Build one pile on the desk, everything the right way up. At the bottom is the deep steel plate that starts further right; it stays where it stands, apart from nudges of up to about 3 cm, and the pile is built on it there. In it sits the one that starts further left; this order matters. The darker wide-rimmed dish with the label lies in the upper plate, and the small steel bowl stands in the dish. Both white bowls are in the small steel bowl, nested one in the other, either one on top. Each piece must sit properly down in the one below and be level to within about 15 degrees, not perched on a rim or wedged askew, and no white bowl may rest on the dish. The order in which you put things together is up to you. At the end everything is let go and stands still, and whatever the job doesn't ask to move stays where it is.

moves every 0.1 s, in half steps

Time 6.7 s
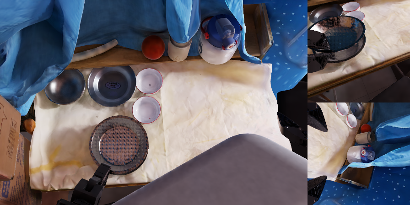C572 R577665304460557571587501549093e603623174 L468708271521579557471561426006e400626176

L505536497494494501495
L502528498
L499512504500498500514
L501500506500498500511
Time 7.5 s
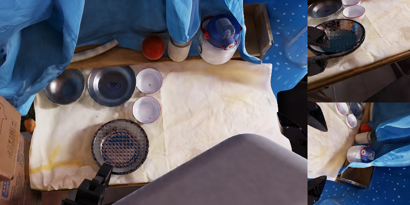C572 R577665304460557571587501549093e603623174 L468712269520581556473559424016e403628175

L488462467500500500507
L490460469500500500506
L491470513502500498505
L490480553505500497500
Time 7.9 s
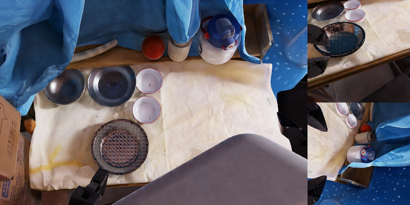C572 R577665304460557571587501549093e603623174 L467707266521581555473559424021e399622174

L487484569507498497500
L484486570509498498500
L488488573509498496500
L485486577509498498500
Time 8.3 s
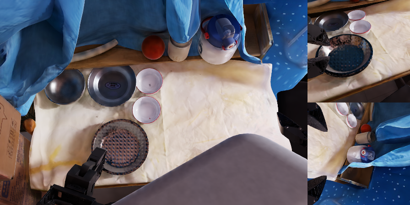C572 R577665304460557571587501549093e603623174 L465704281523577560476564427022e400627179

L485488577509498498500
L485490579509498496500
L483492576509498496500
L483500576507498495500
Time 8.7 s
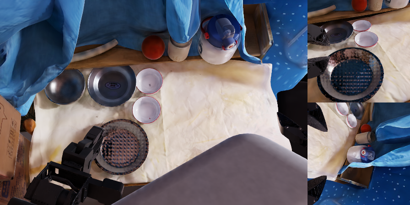C572 R577665304460557571587501549093e603623174 L463703295525573564478568430022e402632184

L486510575507498497500
L484512570507498497500
L491508545
L492512533504498499500
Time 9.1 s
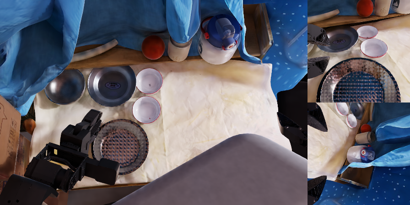C572 R577665304460557571587501549093e603623174 L461705307526570567480571433022e405637190

L496516530
L495520526502500498500
L495514524
L495514517
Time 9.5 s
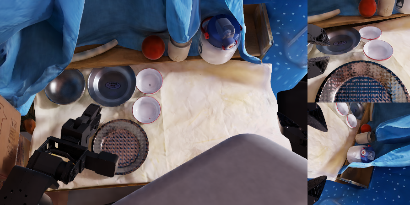C572 R577665304460557571587501549093e603623174 L460708312526569568480573434022e407639193

L499510516500498498500
L499508514
L500508512502500498500
L498508512
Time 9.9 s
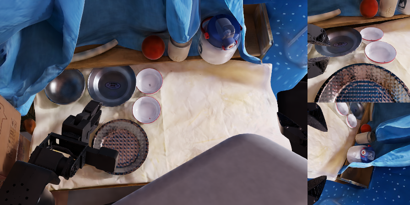C572 R577665304460557571587501549093e603623174 L460709314526568569481573435022e408641194

L498510510
L499504506
hold
hold
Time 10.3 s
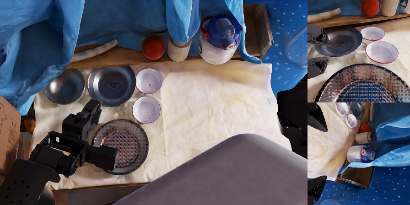C572 R577665304460557571587501549093e603623174 L460710315526568569481574435022e409641195

hold
L503518505500500498500
L504532511502500498500
L505540515
L506538522502498498500
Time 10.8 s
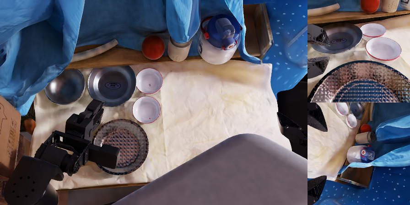C572 R577665304460557571587501549093e603623174 L461716318527566570482575436022e411644197

L508530524
L510526522
L505514515500500502478
L503504507500500500478
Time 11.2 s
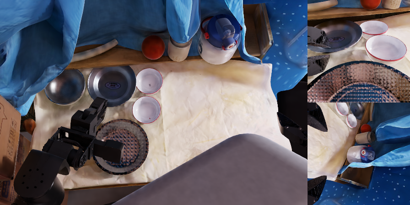C572 R577665304460557571587501549093e603623174 L462720322527566570482575436011e414646201

L500500500500500500486
L498502498498500500494
L498504498498500500494
L498504498498500500494
L503490482
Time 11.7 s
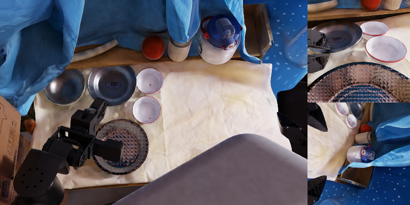C572 R577665304460557571587501549093e603623174 L462719322527566570483575436007e414646201

L506476467
L509458453500502500494
L510446447
L506434436504504501500
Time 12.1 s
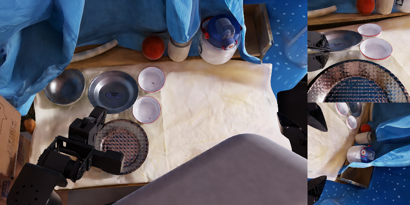C572 R577665304460557571587501549093e603623174 L464711312528566570482575436003e410642193

L505422432508506502500
L504452425506508501500
L511480425506508501498
L507500424504506503498
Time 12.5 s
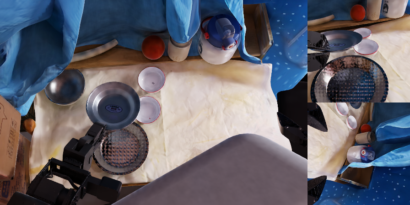C572 R577665304460557571587501549093e603623174 L465703298530563571478577440003e403632183

L510502427502504500498
L508504428504504501498
L509504432504506501498
L507504452
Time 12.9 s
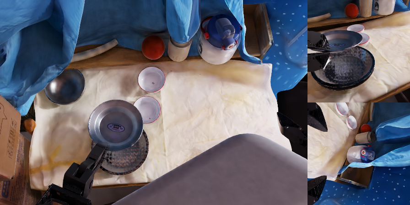C572 R577665304460557571587501549093e603623174 L467704285532562572476578443003e400625177

L505502462
L506500467502502500498
L507502463
L506502471502502500498
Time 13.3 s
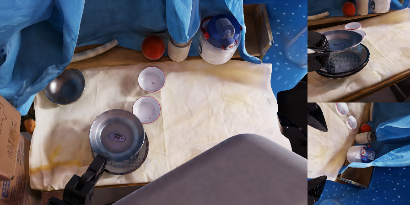C572 R577665304460557571587501549093e603623174 L467705278533562572475579444003e399622174

L507500477
L504500480500502498498
L503498484
L503498486502502500498
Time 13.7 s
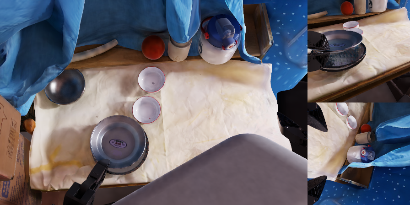C572 R577665304460557571587501549093e603623174 L468705274534561572474579444003e398620173

L505496487
L505498487
L504498491
L500496498
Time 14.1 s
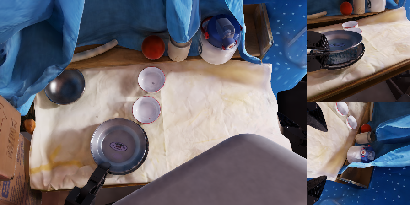C572 R577665304460557571587501549093e603623174 L468706272534561572474579445003e398619173

hold
L502496502
L502496502
L502496502
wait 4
L500516500500502502498
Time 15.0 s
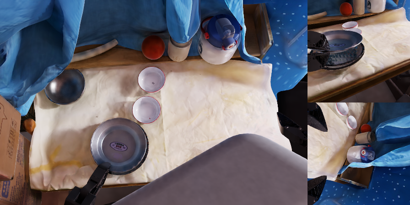C572 R577665304460557571587501549093e603623174 L468705272534561572474580445003e398619173

L502532500
L500538500
L500530500
L499512504491500506514
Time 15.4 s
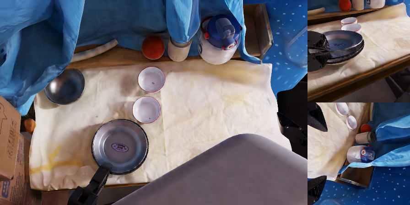C572 R577665304460557571587501549093e603623174 L469711273534561572473579445003e400623172

L503498507482500511512
L506488511473500511514
L506490511469500514508
L505488515468500516508
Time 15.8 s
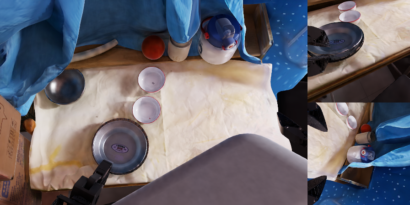C572 R577665304460557571587501549093e603623174 L468712272526579555465561429018e401626175

L507490516469500514506
L498476491482500507500
L486462467
L479472453
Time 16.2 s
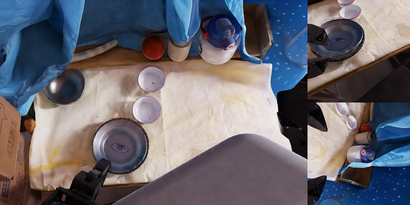C572 R577665304460557571587501549093e603623174 L467707269522586547463552423022e400627178

L472488497498490500500
L463496542498478500500
L470496547500480500500
L472496550500480500500
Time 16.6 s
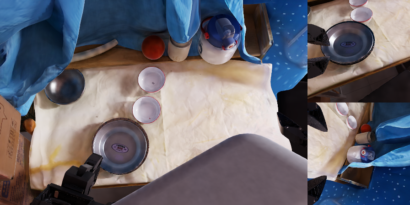C572 R577665304460557571587501549093e603623174 L462705274517586548472551418022e401628178

L465498556498474500500
L467496557500476500500
L467496557500478500500
L464498562500474500500
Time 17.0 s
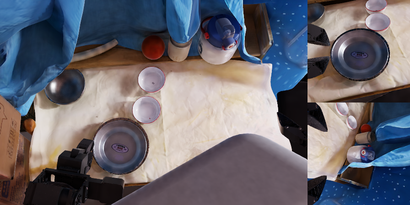C572 R577665304460557571587501549093e603623174 L455705285509587549486549414022e407636181

L466496559500476500500
L469498555500476500500
L464498562500474500500
L471500554500478498500
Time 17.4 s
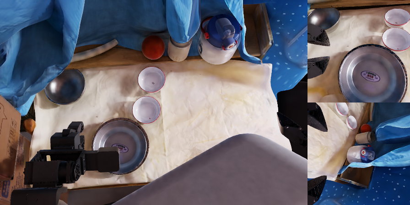C572 R577665304460557571587501549093e603623174 L448704296500587549502549413022e414644188

L471502555498478500505
L467506555498476500505
L471502554500478498500
L484504528498488500500
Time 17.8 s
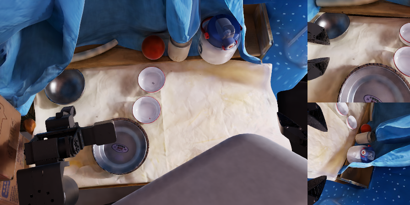C572 R577665304460557571587501549093e603623174 L443705306494587548515549414026e419649196

L485504524500490500500
L485506526500488500500
L485506526498488500500
L490506520498492500500
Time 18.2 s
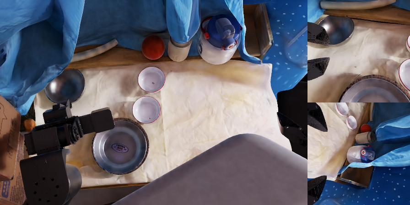C572 R577665304460557571587501549093e603623174 L440705310490587547521548415027e422651201

L491506517500494500500
L491506513500494500500
L491504513498494500500
L493504515498494500500
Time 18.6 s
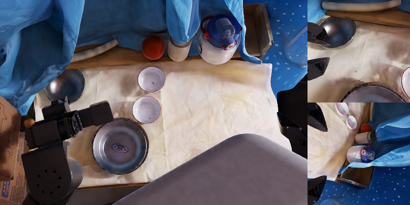C572 R577665304460557571587501549093e603623174 L438706313488588547525548416027e424652203

L493502515500494500500
L497504507
L498504502
hold
